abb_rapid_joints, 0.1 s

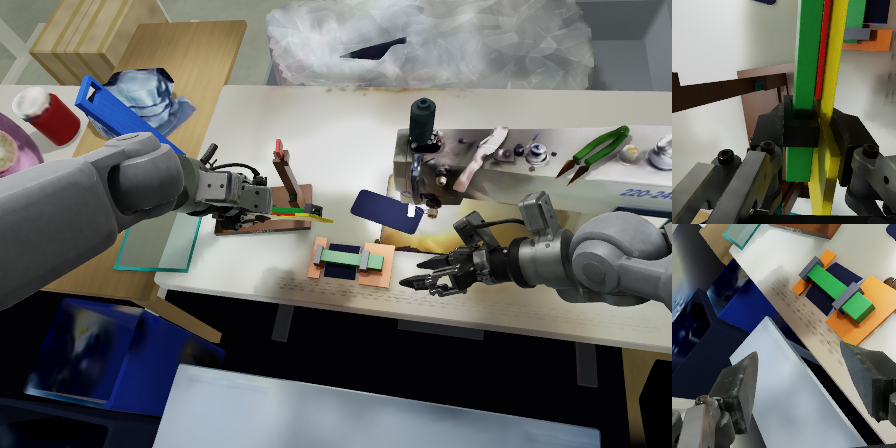R joints -124 -39 70 112 117 -14 -19, 413 7 157, 10 81 -58, 71 -47 -53, 58. L joints 92 52 -42 -104 -56 3 33, 519 267 184, 33 -21 -92, -93 7 -35, 25. Camera 154 -2 870, 44 18 -88, 8 -98 -16
T_ROB_R: MoveAbsJ [-124.2,-39.4,70.1,111.8,116.7,-13.8,-19.2], vmax, fine, tool0;
T_ROB_R: g_MoveTo 58.1;
T_ROB_L: MoveAbsJ [92.4,51.8,-42.4,-103.6,-56.0,2.6,32.6], vmax, fine, tool0;
T_ROB_L: g_MoveTo 24.9;

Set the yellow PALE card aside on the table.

T_ROB_R: MoveAbsJ [-123.6,-40.0,70.7,111.2,120.6,-16.4,-18.2], vmax, fine, tool0;
T_ROB_R: g_MoveTo 58.3;
T_ROB_L: MoveAbsJ [93.1,49.7,-41.9,-109.0,-53.6,1.8,26.9], vmax, fine, tool0;
T_ROB_L: g_MoveTo 0.0;
